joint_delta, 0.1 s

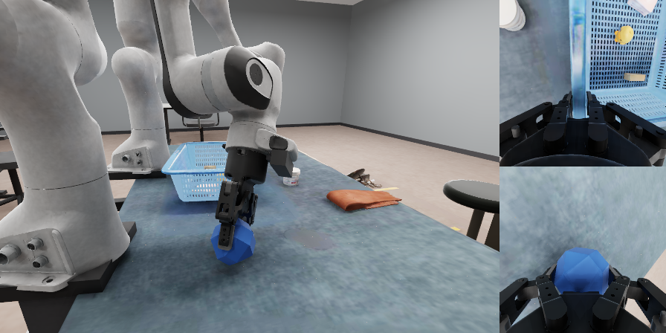R joints 0 3 4 -165 -46 141 27, 259 -296 44, -23 -46 -86, -37 -77 52, 67. L joints -3 0 -4 -153 -2 141 41, 362 202 99, -21 1 -98, -98 3 21, 19. Camera 240 -663 294, 12 95 -30, 99 -13 0

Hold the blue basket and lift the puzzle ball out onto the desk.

R494523492513476510510460 L500500500500500500500481
